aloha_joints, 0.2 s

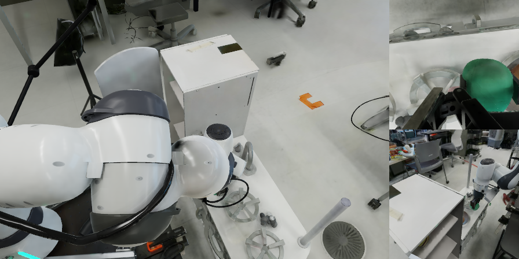R joints -31 68 30 -105 -77 153 57, 548 61 98, 4 1 -100, 1 100 1, 51. Camera 312 -354 1029, 21 58 -78, 94 -34 0
[-0.535, 1.187, 0.519, -1.836, -1.347, 2.668, 0.990, 0.58]

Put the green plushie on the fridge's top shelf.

[-0.592, 1.034, 0.573, -2.002, -1.294, 2.624, 1.006, 0.12]
